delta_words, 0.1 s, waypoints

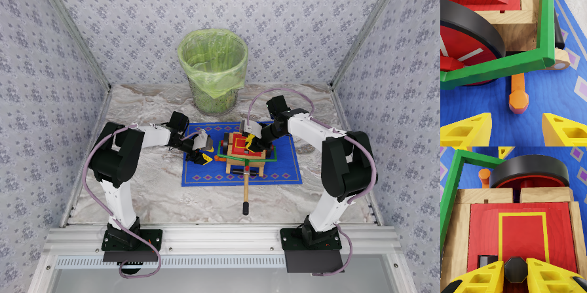R 107 758 451, -61 79 8, 13 0 99, 17. L -47 809 430, 82 57 -9, -11 0 -99, 38. Camera 853, -1 87 50, 100 1 0

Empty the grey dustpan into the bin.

R near 1 tipaway 0 close 17 L right 6 down 7 near 3 tipaway 0 close 1
